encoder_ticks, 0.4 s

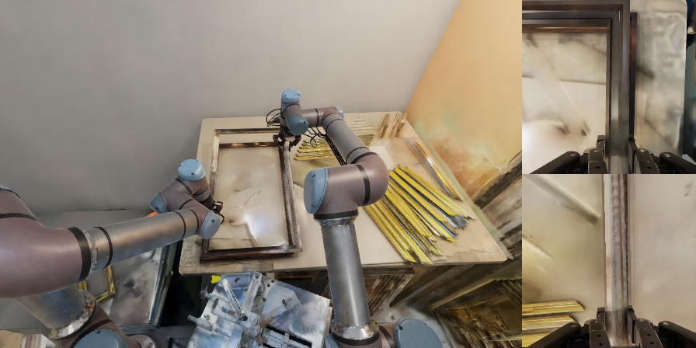R joints 97 -35 44 -102 -90 8, 832 -157 102, 7 0 -100, 2 100 0, 27. L joints 52 -78 120 -134 -87 -37, 479 197 73, 7 0 -100, 0 100 0, 27. Camera -64 -16 940, 66 -1 -75, -3 -100 -2
3149,1652,2543,890,1021,2143,27,2643,1157,3412,519,1053,1625,27

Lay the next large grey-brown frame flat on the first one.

3155,1692,2506,920,1025,2150,0,2665,1175,3403,538,1032,1646,0
